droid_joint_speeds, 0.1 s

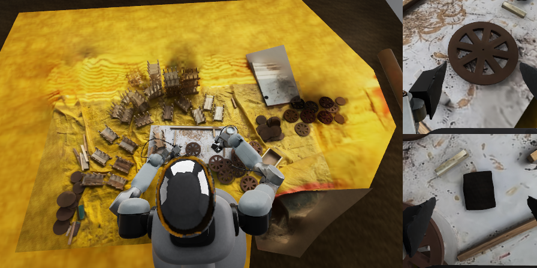R joints -28 60 -26 58 12 -27 -34, 514 -156 381, 24 36 -90, 84 -55 0, 91. L joints 49 -62 5 -65 -11 6 30, 475 98 399, 45 -59 -67, -80 -60 0, 76. Camera 1 -37 1809, 40 0 -92, -3 -100 -1

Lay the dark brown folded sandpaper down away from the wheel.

[-0.01, -0.06, 0.01, 0.12, 0.02, -0.07, -0.01, 0.00, 0.02, 0.03, 0.00, -0.09, 0.01, 0.09, -0.03, 0.00]
